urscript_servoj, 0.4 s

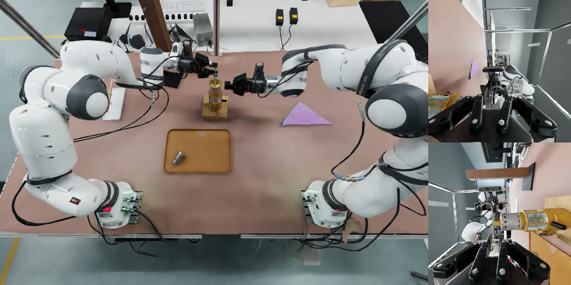R joints 29 21 -3 -123 113 106 -55, 487 -40 268, 2 100 -3, -3 -3 -100, 21. L joints -24 38 2 -94 -98 98 42, 563 17 297, -21 -98 1, 1 1 100, 44. Camera -53 17 935, 35 1 -94, -1 -100 -1
servoj([0.5008, 0.3740, -0.0498, -2.1457, 1.9763, 1.8467, -0.9517]) # right
rq_move(194) # right
servoj([-0.4231, 0.6619, 0.0327, -1.6388, -1.7042, 1.7038, 0.7270]) # left
rq_move(127) # left

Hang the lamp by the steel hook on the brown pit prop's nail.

servoj([0.4406, 0.2863, -0.0907, -2.2724, 1.9123, 1.7534, -0.9914]) # right
rq_move(195) # right
servoj([-0.4306, 0.6623, 0.0425, -1.6108, -1.6772, 1.7199, 0.8465]) # left
rq_move(243) # left
